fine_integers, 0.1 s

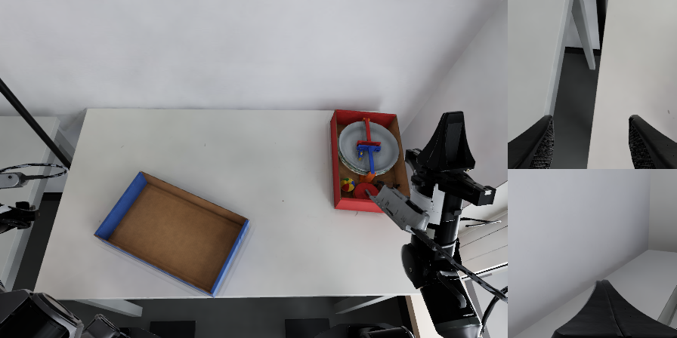R 241 -253 538, 62 10 78, -77 -11 63, 0. L 251 498 169, 52 15 -84, 16 -98 -8, 56. Camera -3 1 850, 48 -3 -87, 1 -100 3
24100,-25341,53765,4944,5858,16460,0,25109,49834,16931,-28952,-1929,-8310,5552

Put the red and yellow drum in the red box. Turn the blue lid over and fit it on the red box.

26646,-26031,51512,5710,6408,15854,0,25201,50027,16997,-28864,-1882,-8337,5507
